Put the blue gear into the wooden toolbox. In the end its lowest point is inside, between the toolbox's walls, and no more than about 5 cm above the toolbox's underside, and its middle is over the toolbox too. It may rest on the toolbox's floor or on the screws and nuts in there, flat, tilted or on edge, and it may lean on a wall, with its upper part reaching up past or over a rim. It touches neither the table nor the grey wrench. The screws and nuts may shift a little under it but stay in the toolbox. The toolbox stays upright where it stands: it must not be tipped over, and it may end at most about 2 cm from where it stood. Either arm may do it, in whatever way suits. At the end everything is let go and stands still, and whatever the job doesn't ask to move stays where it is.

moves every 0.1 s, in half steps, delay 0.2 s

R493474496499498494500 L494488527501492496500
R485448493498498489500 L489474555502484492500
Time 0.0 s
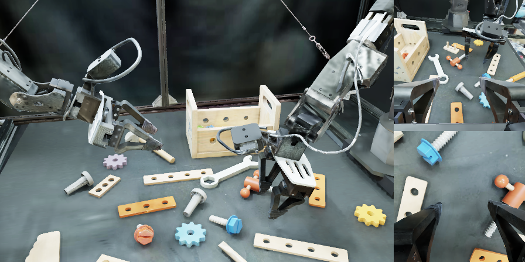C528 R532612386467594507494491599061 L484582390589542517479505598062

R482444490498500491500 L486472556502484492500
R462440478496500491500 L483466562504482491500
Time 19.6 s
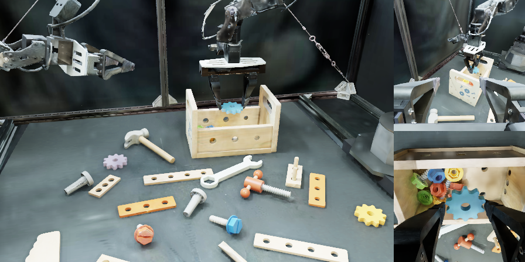C528 R521595457502600501599498512051 L466561432578522558439505579062

R509522496
R509522496
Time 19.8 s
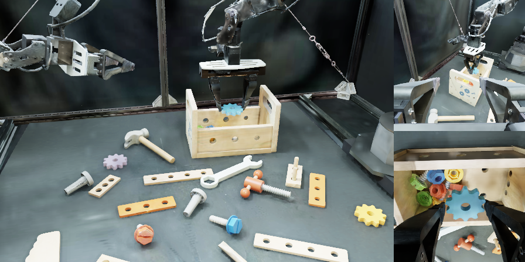C528 R521596457502600501599498512051 L466561432578522558439505579062

R509522496
R509522496
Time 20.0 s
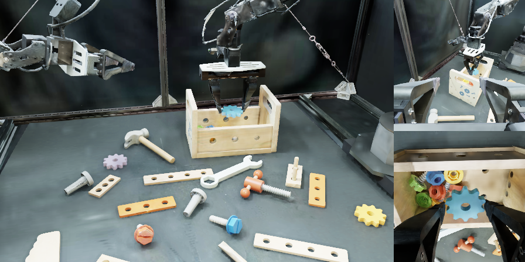C528 R521598457502600501599498512051 L466561432578522558439505579062

R509522496
R509522496
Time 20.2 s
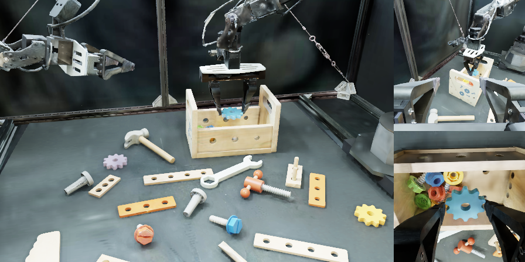C528 R521599457502600501599498512051 L466561432578522558439505579062

R509522494
R509522494
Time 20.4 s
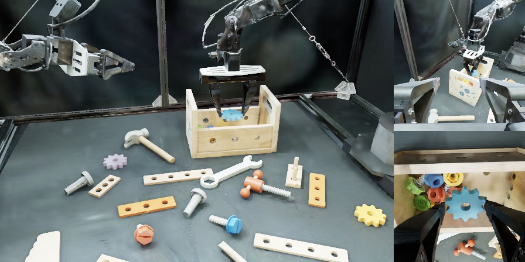C528 R521600457502600501599498512051 L466561432578522558439505579062

R509522494
R509522494
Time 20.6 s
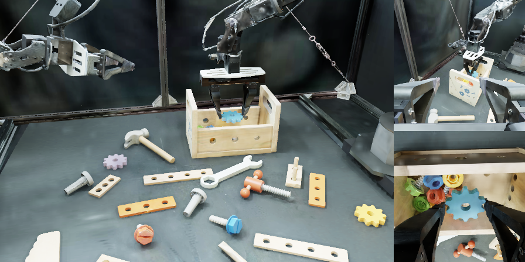C528 R521601457502600501599498512051 L466561432578522558439505579062

R509522494
R509522494
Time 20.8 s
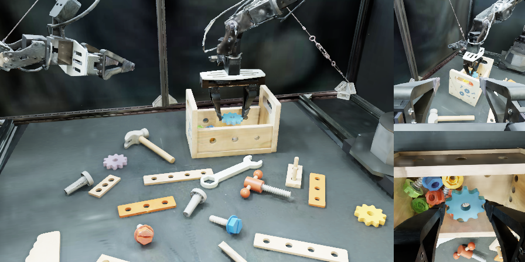C528 R521602457502600501599498512051 L466561432578522558439505579062

R509522494
R509522494
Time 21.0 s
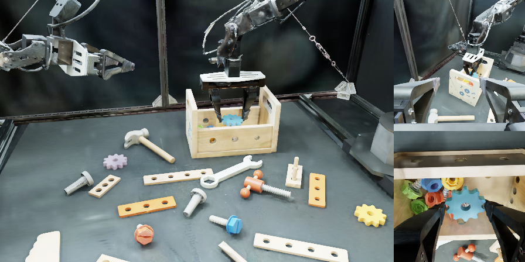C528 R521604457502600501599498512051 L466561432578522558439505579062

R511522494497500495490
R512520492497500493490
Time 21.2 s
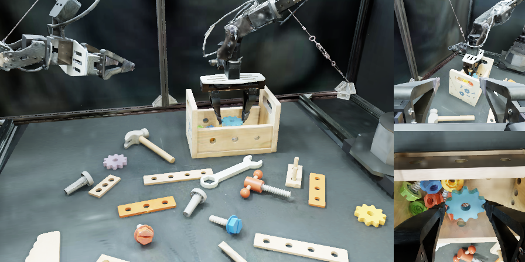C528 R521605457502600501599498512051 L466561432578522558439505579062

R511516494
R511516494
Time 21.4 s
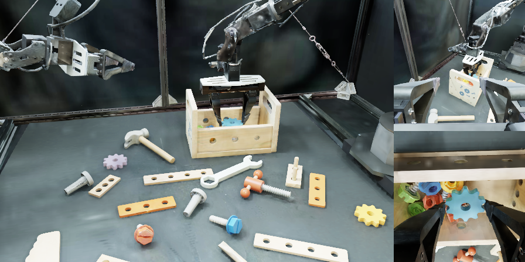C528 R522606457503600501599497512051 L466561432578522558439505579062

R511520494497500493490
R500500500500500500490
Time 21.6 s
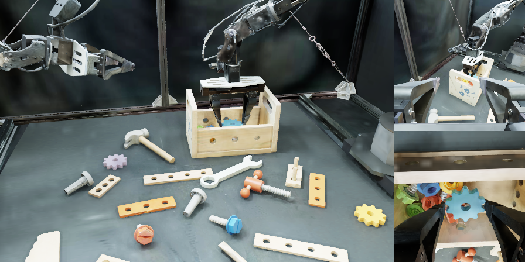C528 R522606457503600500599497512051 L466561432578522558439505579062

R500500500
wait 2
R500502500500500500514
R500502500500500500510
R500502500500500500508
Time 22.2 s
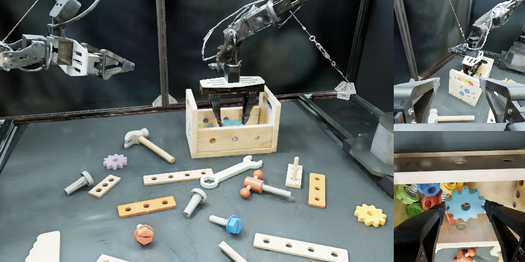C528 R522606457503600500599497512052 L466561432578522558439505579062

hold
hold
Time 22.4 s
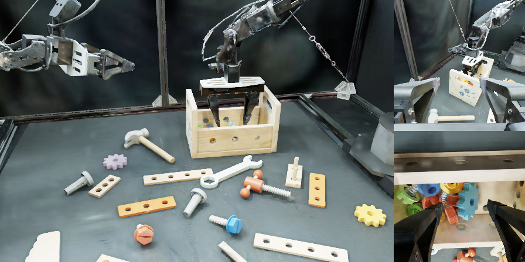C528 R522607457503600501599497512060 L466561432578522558439505579062

hold
hold
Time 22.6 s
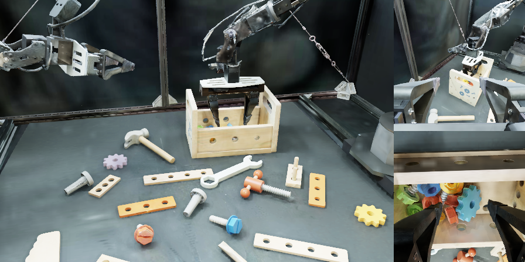C528 R522607457503600501599497512060 L466561432578522558439505579062

R502478498
R502454498
R500414500
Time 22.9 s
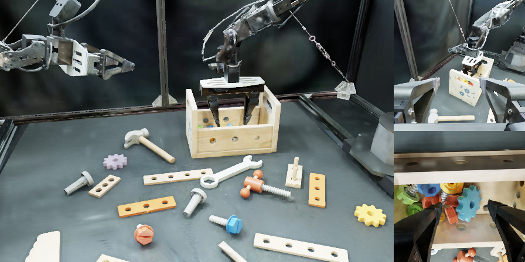C528 R522606457503600500599497512060 L466561432578522558439505579062

R496380501
R496384501
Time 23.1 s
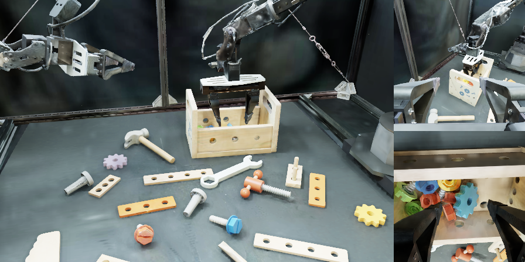C528 R522602456505600500599495512060 L466561432578522558439505579062

R498400502
R500436502
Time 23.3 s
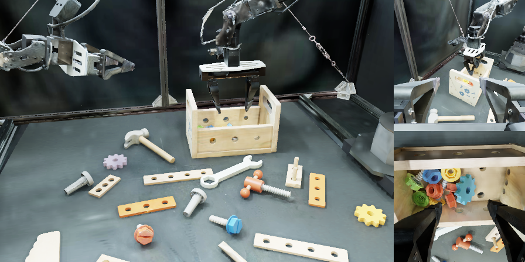C528 R522592457505600500599496512060 L466561432578522558439505579062

R500462502
R498478502
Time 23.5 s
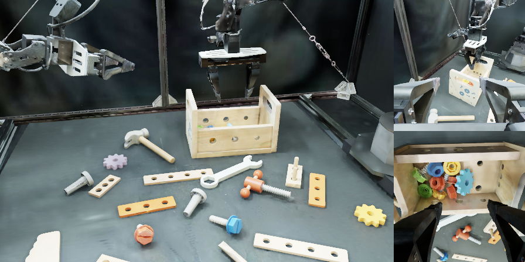C528 R522587457505600500599496512060 L466561432578522558439505579062

R498482502
R498488502
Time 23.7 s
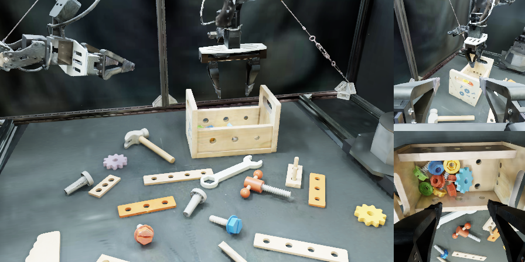C528 R522586457504600500599496512060 L466561432578522558439505579062

R500490502
R500490502
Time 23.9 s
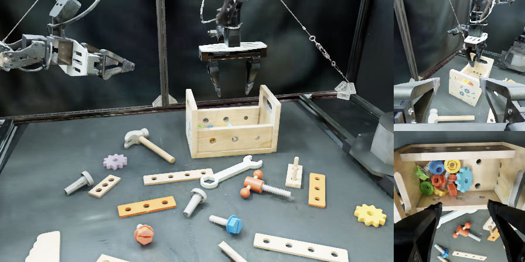C528 R522585457504600500599496512060 L466561432578522558439505579062

R500490502
R498490500
R498490500
R498492500
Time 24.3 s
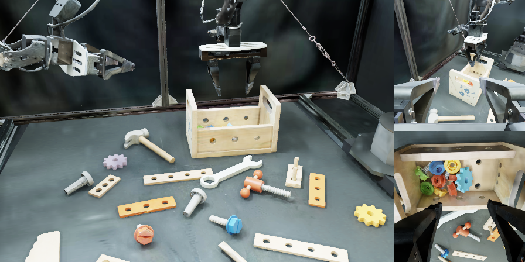C528 R522585457504600500599496512060 L466561432578522558439505579062

R498492500
R498494500
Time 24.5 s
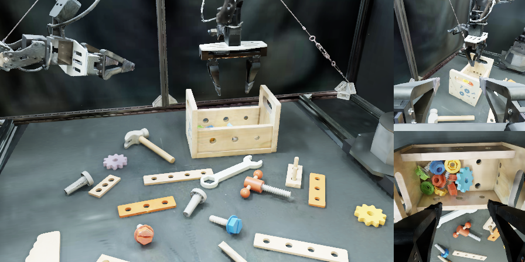C528 R522585457504600500599496512060 L466561432578522558439505579062

R498496500
hold
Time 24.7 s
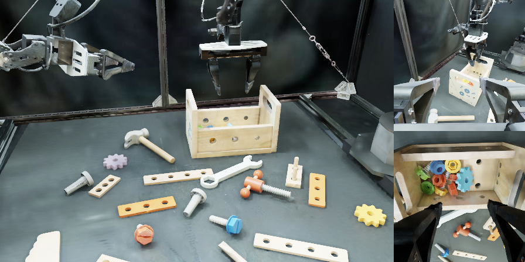C528 R521584457503600500599497512060 L466561432578522558439505579062

hold
hold
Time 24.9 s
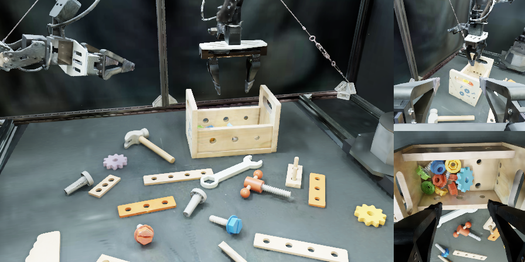C528 R521584457503600500599497512060 L466561432578522558439505579062

hold
hold
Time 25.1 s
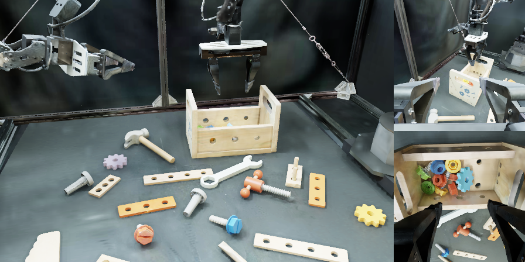C528 R521584457503600500599497512060 L466561432578522558439505579062

hold
hold
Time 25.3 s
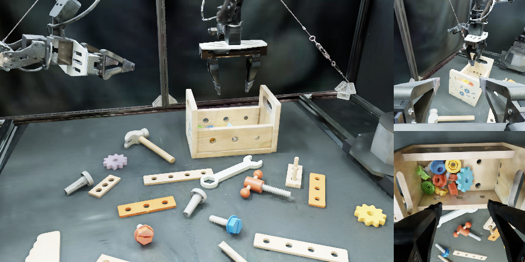C528 R521584457503600500599497512060 L466561432578522558439505579062

hold
hold
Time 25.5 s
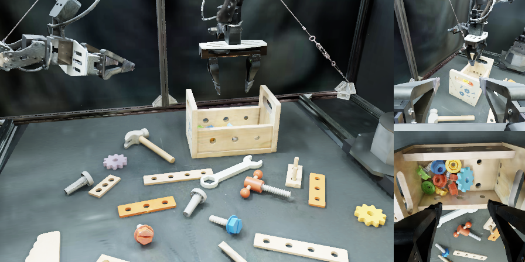C528 R521584457503600500599497512060 L466561432578522558439505579062

hold
hold
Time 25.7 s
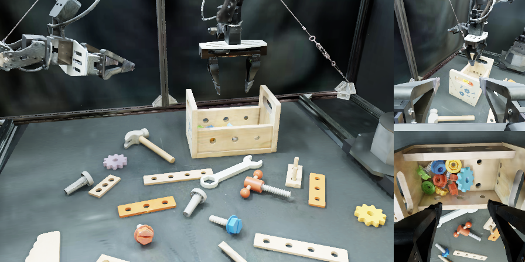C528 R521584457503600500599497512060 L466561432578522558439505579062

hold
hold
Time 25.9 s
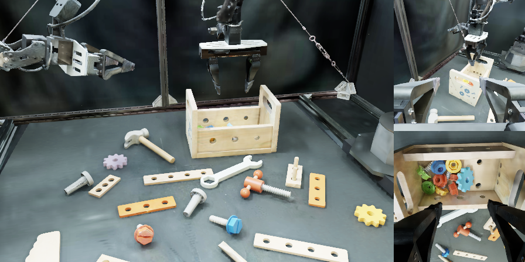C528 R521584457503600500599497512060 L466561432578522558439505579062

done
